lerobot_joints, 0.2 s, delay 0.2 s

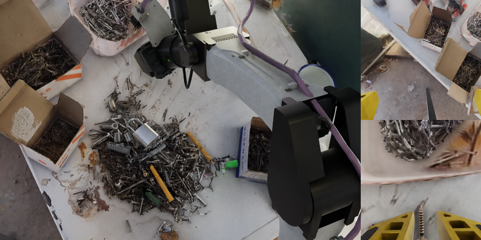R joints 36 126 87 -21 -11 -20, 404 23 30, 28 45 -85, 85 -52 1, 21. L joints 13 76 99 -83 6 10, 275 356 328, 51 2 -86, 2 -100 -1, 94. Camera -3 -7 718, 39 -9 -92, 27 -94 21
{"right_j1.pos": 36.0, "right_j2.pos": 126.4, "right_j3.pos": 87.5, "right_j4.pos": -21.2, "right_j5.pos": -11.3, "right_j6.pos": -19.9, "right_grip.pos": 22, "left_j1.pos": 12.8, "left_j2.pos": 75.9, "left_j3.pos": 98.9, "left_j4.pos": -82.6, "left_j5.pos": 5.7, "left_j6.pos": 10.3, "left_grip.pos": 100}

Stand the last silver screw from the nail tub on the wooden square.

{"right_j1.pos": 36.2, "right_j2.pos": 127.9, "right_j3.pos": 86.3, "right_j4.pos": -20.3, "right_j5.pos": -10.9, "right_j6.pos": -19.4, "right_grip.pos": 17, "left_j1.pos": 12.8, "left_j2.pos": 75.9, "left_j3.pos": 98.9, "left_j4.pos": -82.6, "left_j5.pos": 5.7, "left_j6.pos": 10.3, "left_grip.pos": 100}
